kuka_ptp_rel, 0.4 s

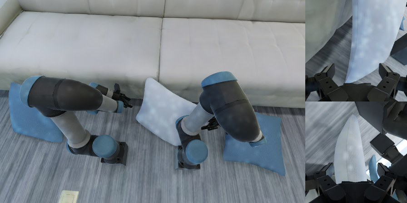R joints -253 -84 135 -84 -81 51, 205 -335 218, -9 84 -53, -74 30 60, 85. L joints -183 -76 146 -163 -141 52, 341 171 214, -1 -78 -62, -83 -34 44, 85. Camera -156 -19 1214, 46 3 -89, 6 -100 0

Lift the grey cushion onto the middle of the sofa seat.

R: PTP_REL {A1 -10.17, A2 9.24, A3 5.87, A4 -6.95, A5 3.97, A6 1.61}
L: PTP_REL {A1 0.85, A2 12.57, A3 -2.03, A4 -12.89, A5 -6.59, A6 2.31}
